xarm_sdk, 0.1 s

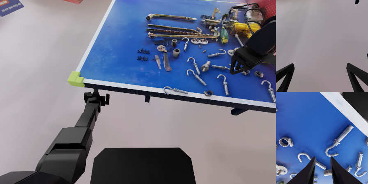R 512 -333 58, 0 -2 -100, -49 87 -2, 28. L 606 282 -289, 83 11 -55, 1 -98 -18, 99. Base. Camera 219 25 407, 50 0 -87, 0 -100 0
right.set_servo_cartesian([512.4, -333.1, 57.6, -178.7, -0.5, -150.9])
right.set_gripper_position(239)
left.set_servo_cartesian([605.9, 281.7, -289.5, -162.2, -54.8, -14.0])
left.set_gripper_position(842)
base.move(0.0, 0.0, 0.0)

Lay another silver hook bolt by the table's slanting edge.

right.set_servo_cartesian([511.4, -304.6, 60.0, -178.2, -0.2, -150.0])
right.set_gripper_position(237)
left.set_servo_cartesian([605.9, 281.5, -289.7, -162.2, -54.7, -14.1])
left.set_gripper_position(841)
